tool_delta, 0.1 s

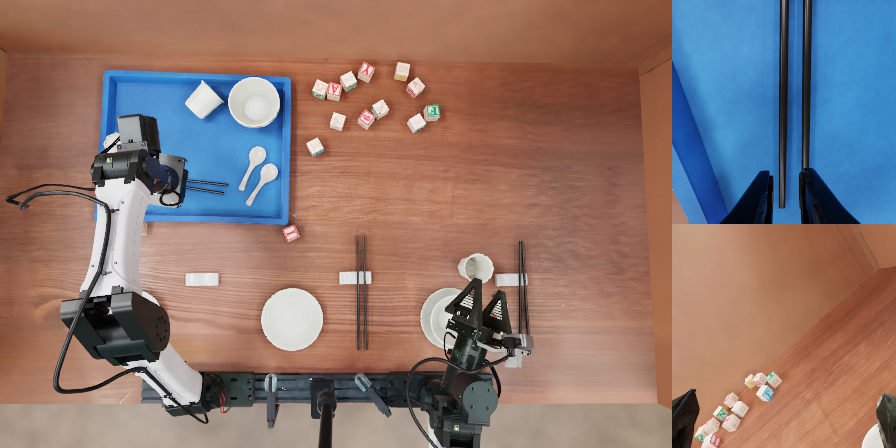R 305 739 -67, 35 -1 94, 73 63 -26, 91. L -319 871 157, -2 100 8, 15 -8 99, 14. Camera 940, 3 100 8, 100 -3 0

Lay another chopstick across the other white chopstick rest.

R500500500500500500500 L499496524505498501504
